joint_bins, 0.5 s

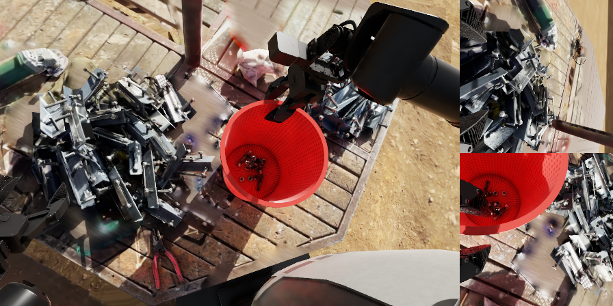R joints -49 -39 57 -115 -13 77 55, 413 -94 222, 2 37 -93, 96 -28 -9, 40. L joints 15 9 42 -111 -14 28 -68, 380 443 197, 75 -31 -58, -39 -92 0, 92. Camera 193 156 859, 20 -19 -96, -28 -95 13

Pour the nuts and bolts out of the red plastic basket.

124 126 133 129 117 126 118 0 128 128 128 128 128 128 128 255
